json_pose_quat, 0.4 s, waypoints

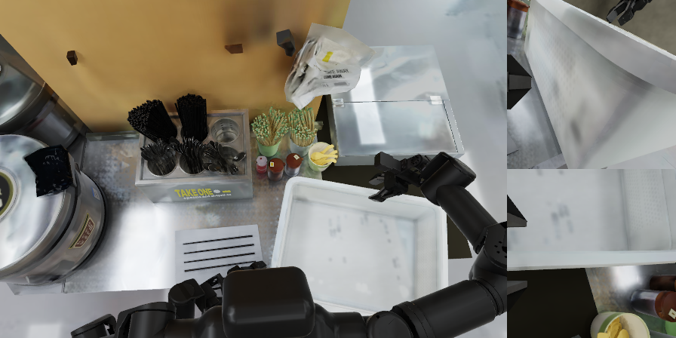R 424 -395 180, -2 47 -88, 96 -23 -15, 54. L 201 -2 73, 47 -81 -34, -56 2 -83, 0. Camera 62 10 1297, 38 0 -93, -4 -100 -2
{"right": {"position": [0.424, -0.395, 0.180], "rotation": [0.202, -0.772, -0.586, -0.137], "gripper": 0.054}, "left": {"position": [0.201, -0.002, 0.073], "rotation": [0.011, -0.398, 0.714, -0.576], "gripper": 0.000}}

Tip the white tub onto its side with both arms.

{"right": {"position": [0.424, -0.396, 0.185], "rotation": [0.201, -0.772, -0.586, -0.139], "gripper": 0.053}, "left": {"position": [0.197, -0.009, 0.073], "rotation": [0.017, -0.382, 0.711, -0.590]}}
